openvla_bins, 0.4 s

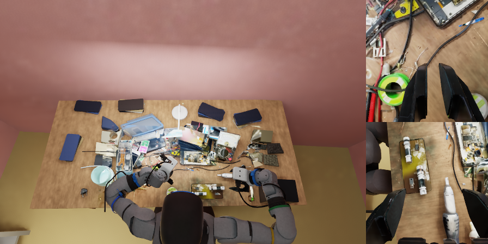R 215 255 945, -65 25 72, 14 -89 44, 69. L -62 234 1031, 28 -1 96, 80 55 -23, 13. Camera 1092, 1 -43 -90

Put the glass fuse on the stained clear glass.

128 128 128 128 128 128 218 118 130 145 131 114 87 42
